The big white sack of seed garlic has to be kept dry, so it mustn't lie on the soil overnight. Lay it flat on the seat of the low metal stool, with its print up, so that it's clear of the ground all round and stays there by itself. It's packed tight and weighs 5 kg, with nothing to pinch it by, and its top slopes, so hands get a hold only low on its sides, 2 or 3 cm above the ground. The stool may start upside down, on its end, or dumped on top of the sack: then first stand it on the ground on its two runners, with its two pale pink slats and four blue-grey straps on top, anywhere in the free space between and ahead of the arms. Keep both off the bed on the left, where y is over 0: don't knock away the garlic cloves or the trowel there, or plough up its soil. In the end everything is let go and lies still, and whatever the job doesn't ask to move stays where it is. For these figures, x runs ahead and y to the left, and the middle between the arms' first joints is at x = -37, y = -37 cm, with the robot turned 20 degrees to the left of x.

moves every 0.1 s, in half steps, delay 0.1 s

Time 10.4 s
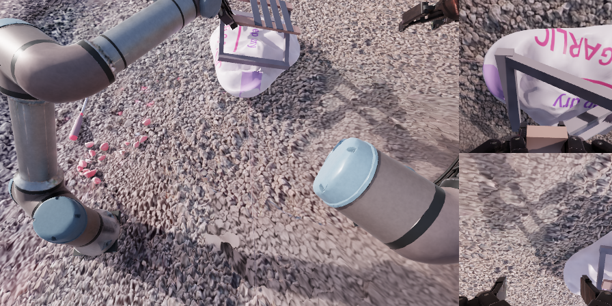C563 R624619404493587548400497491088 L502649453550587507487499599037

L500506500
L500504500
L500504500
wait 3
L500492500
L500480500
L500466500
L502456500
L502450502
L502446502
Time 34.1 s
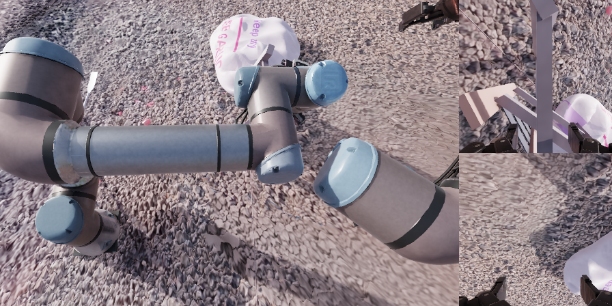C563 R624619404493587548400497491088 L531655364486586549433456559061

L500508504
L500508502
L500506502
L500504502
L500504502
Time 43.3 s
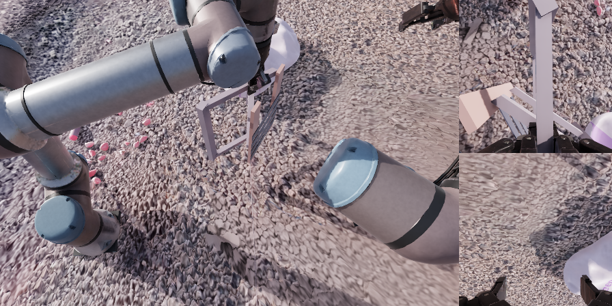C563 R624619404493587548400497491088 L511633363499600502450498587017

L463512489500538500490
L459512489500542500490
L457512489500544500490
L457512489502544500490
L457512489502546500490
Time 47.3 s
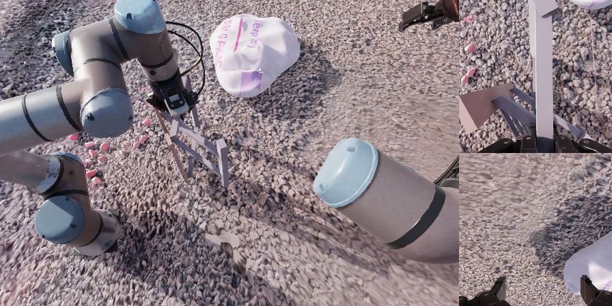C563 R624619404493587548400497491088 L462649351503600499600497491017

L490522497500510500490
L490520497500508500490
L492518497
L494516498
L494516498
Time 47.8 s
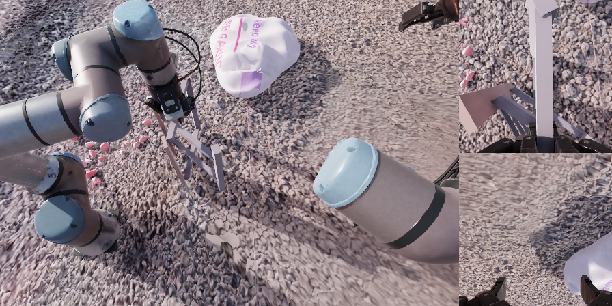C563 R624619404493587548400497491088 L460652351503600499599497486017

L496514500
L496514500
L498512500
L498512500
L498510500
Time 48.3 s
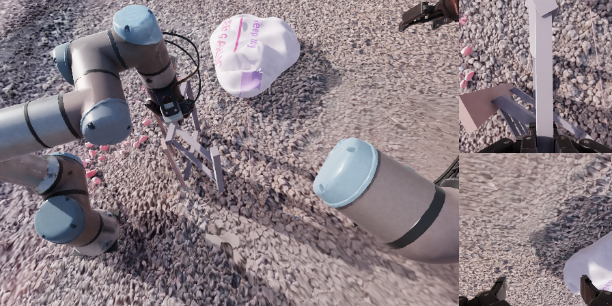C563 R624619404493587548400497491088 L460654350503600499599497485017

L498510500
L498510500
L498510500
L498510500
L498510500
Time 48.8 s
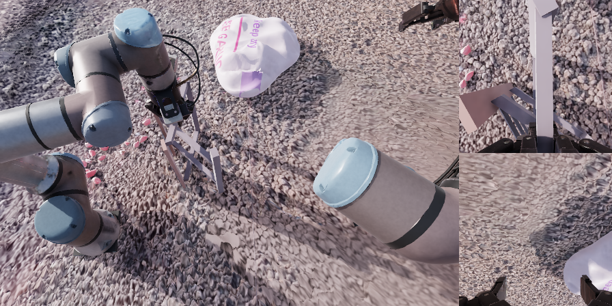C563 R624619404493587548400497491088 L459655350503600499599497485017

L498508500
L498510500
L498512500
L498512500
L498512500
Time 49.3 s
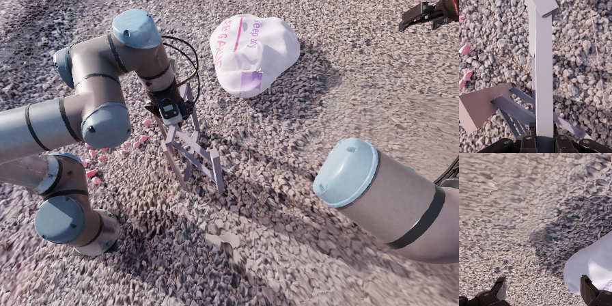C563 R624619404493587548400497491088 L459655350504600499599496485017

L496512502
L496512502
L496512502
L496510504
L496510504
L498510504
L498510504
L498510504
L498510504
L498510502
L496510502
L496510502
L498506502500502504540
L500500500500502504540
L500500500500502504540
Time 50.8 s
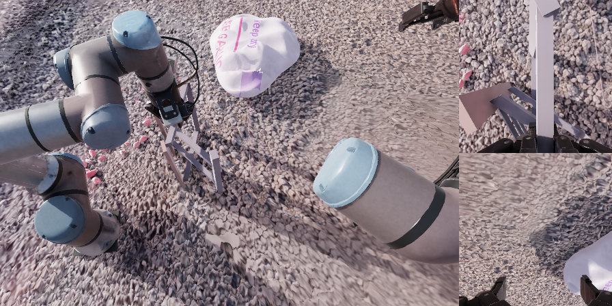C563 R624619404493587548400497491088 L459656350504600499599496485017

L502500500500500502540
L502488500500500502540
L500476500500500502540
L500466500500500502526
L500460500500500502520
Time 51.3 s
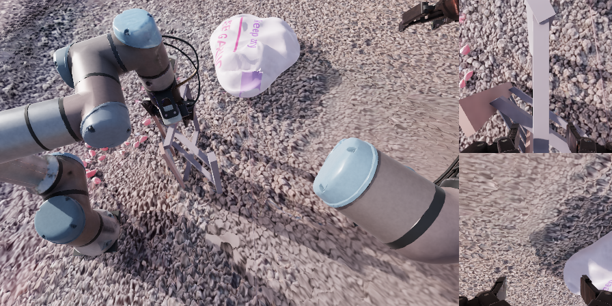C563 R624619404493587548400497491088 L459654350503600499599497484058

L500456500500500502519
L500454500500500500510
L500454500
L498454500500498500500
L498454500500496500500
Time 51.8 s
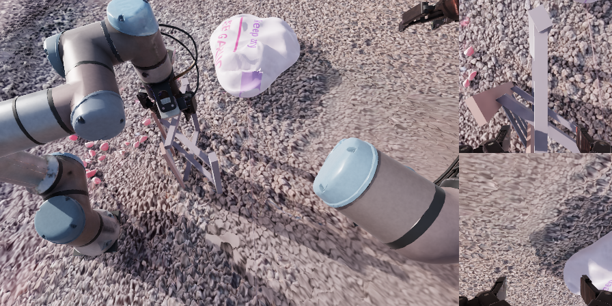C563 R624619404493587548400497491088 L459648350503600499599497484077

L494460502496486498500
L492464503494478494500
L486474505489466489500
L482484505485456485500
L479490507483450483500
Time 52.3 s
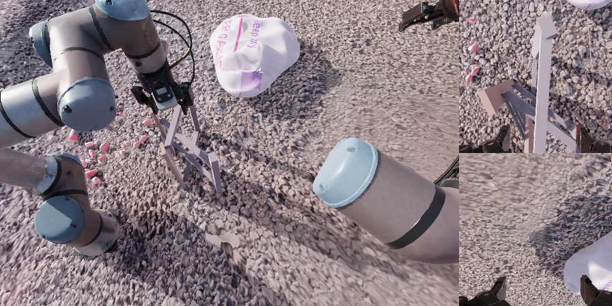C563 R624619404493587548400497491088 L458642350506600497600494493077

L477496506481446481500
L475498506481444481500
L475500506481442481500
L473500506481442481500
L473500508481442481500
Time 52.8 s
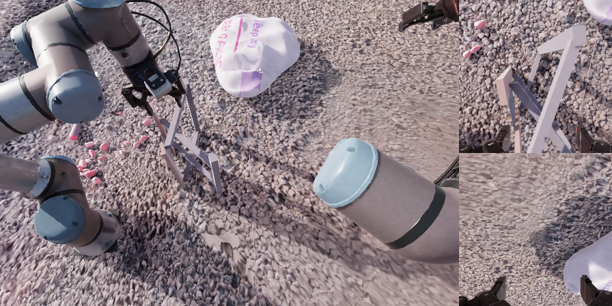C563 R624619404493587548400497491088 L455640351518598492596484521077

L473500508481442481500
L475500508479442480500
L475500508479440480500
L475500508479440480500
L475502508479440480500
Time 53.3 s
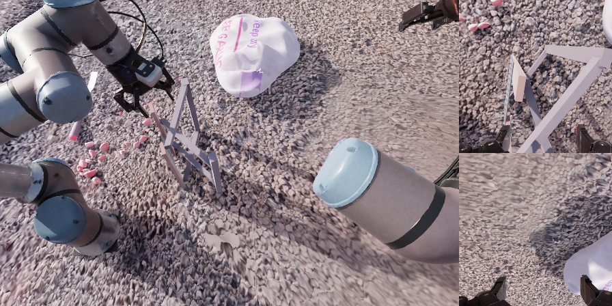C563 R624619404493587548400497491088 L451640352532594490583478551077

L475502508481442479500
L473504508481442479500
L473504508481442479500
L473508508479442480500
L473510508479442480500
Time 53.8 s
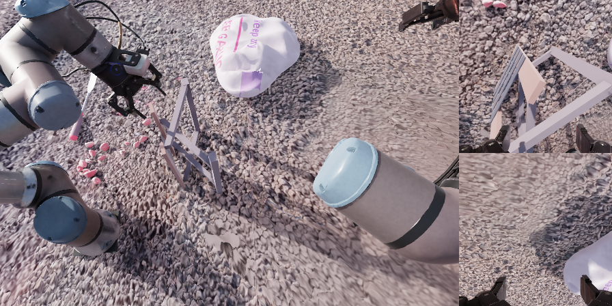C563 R624619404493587548400497491088 L448639353545589493561475576077

L475514508479442480500
L475516508479442480500
L475518508479440478500
L475518508481442481500
L479516507485454485500
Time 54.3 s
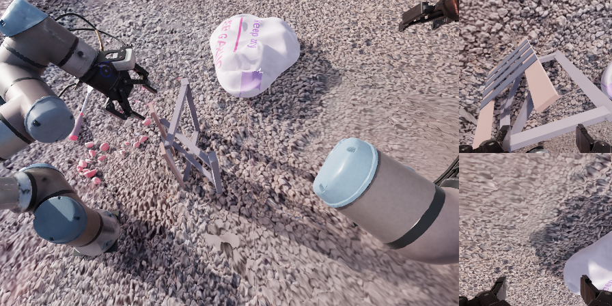C563 R624619404493587548400497491088 L444641355556583500532479592077

L481516507485458485500
L481516507487460487500
L483514507487464487500
L483514507487464487500
L483514507487466489500
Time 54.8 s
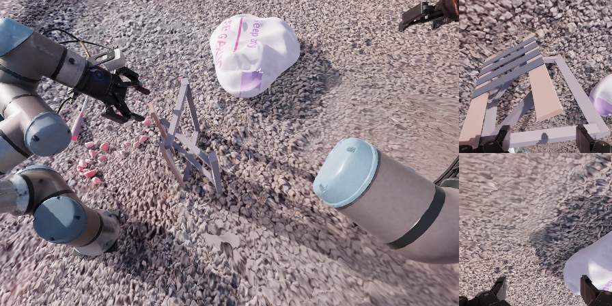C563 R624619404493587548400497491088 L441642356562578507509484598077

L486514505489468489500
L486514505489470491500
L488512505491472491500
L488512505491474491500
L490512505492478493500
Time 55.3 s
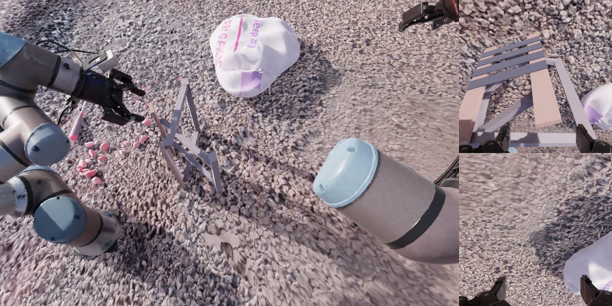C563 R624619404493587548400497491088 L439644356565575514492489599077

L490512505492480493500
L492510503492482493500
L492510503494482496500
L492508503494484496500
L494508504494486496500
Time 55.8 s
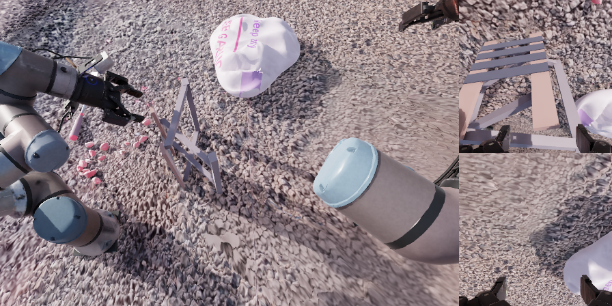C563 R624619404493587548400497491088 L437645357566573518481493598077

L494508504494486496500
L494510504494486496500
L492510503494486496500
L492510503494486496500
L492510503494484496500
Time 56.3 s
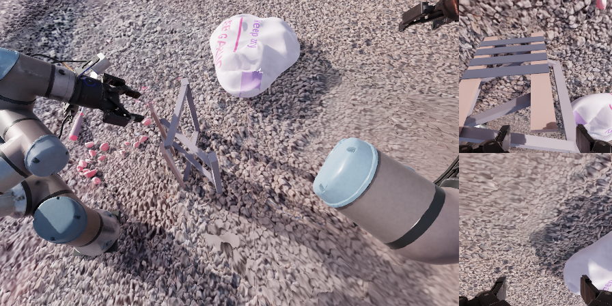C563 R624619404493587548400497491088 L437645357567571521474496596077

L492510503494484496500
L494510504494484498500
L496508502496488498500
L498506502496492500500
L498506500
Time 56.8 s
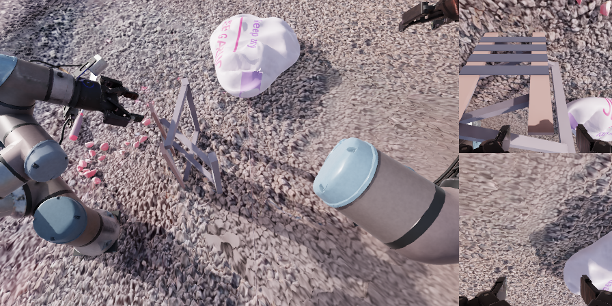C563 R624619404493587548400497491088 L436646358567570524467499594077

L498506500
L500506500
L500506500
L500504500
hold
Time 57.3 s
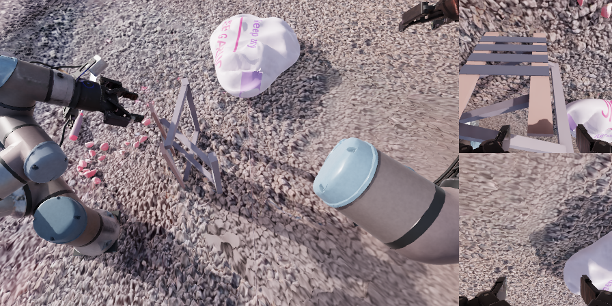C563 R624619404493587548400497491088 L435646358566571525465500594077

hold
hold
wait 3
L508508503
L514516505
L520522507
